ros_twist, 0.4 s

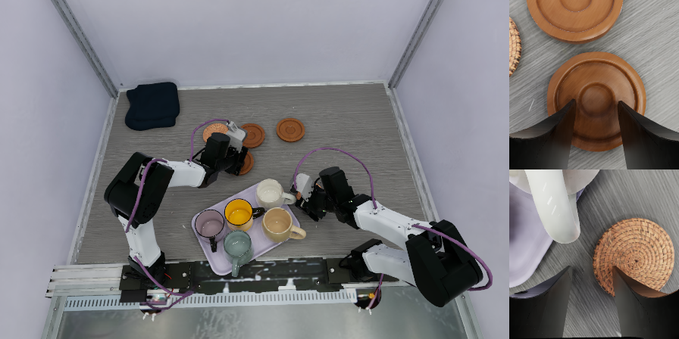R 207 -162 23, 40 55 -73, 87 -49 11, 43. L 386 62 27, 67 -44 -60, -55 -84 0, 45. Camera -174 -5 954, 49 1 -87, -3 -100 -2

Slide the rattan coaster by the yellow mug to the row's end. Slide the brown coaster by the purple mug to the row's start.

right_twist: {linear: {x: 0.009, y: -0.003, z: -0.034}, angular: {x: 0.01, y: -0.02, z: 0.00}}
right_gripper: {position: 0.042}
left_twist: {linear: {x: -0.006, y: 0.014, z: -0.032}, angular: {x: 0.00, y: -0.01, z: 0.00}}
left_gripper: {position: 0.045}
